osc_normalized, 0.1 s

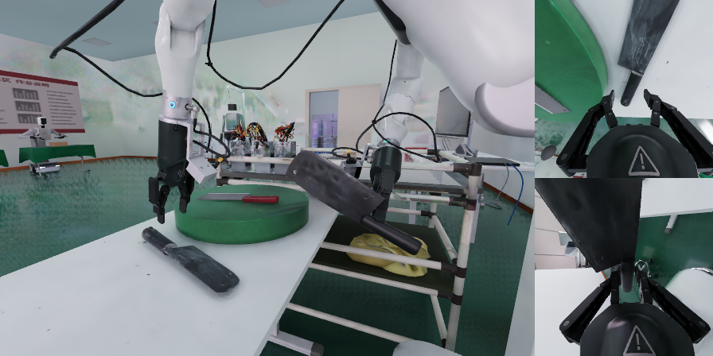R 3 166 111, -11 86 -49, 30 -45 -84, 31. L 451 357 99, 25 -3 -97, -13 99 -6, 65. Camera -98 709 306, 57 -80 -19, -82 -58 -2

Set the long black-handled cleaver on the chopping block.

[0.000, 0.000, 0.000, 0.000, 0.000, 0.000, 1.00, 0.002, 0.030, -0.003, 0.006, -0.012, -0.070, -0.33]
